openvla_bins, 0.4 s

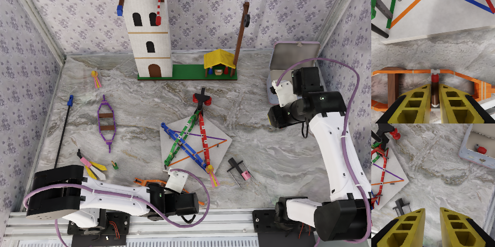R 288 -20 849, -10 10 99, 95 -27 12, 18. L -33 244 933, 18 3 98, 94 27 -18, 9. Camera 953, -2 -49 -87

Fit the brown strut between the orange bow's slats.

128 128 128 128 128 128 48 128 128 129 118 125 130 0
